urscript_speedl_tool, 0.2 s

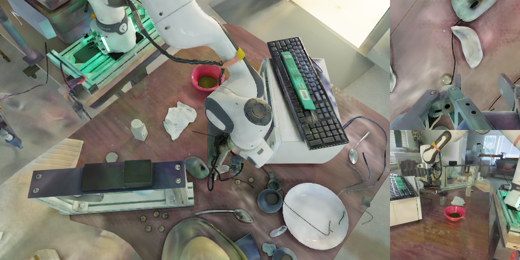R 117 871 317, -7 100 0, 3 0 100, 51. Camera 965, -1 89 45, 100 1 0

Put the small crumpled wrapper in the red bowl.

speedl(in_tool([0.013, 0.004, 0.105, 0.02, -0.17, -0.19]), a=5)
rq_move(107)
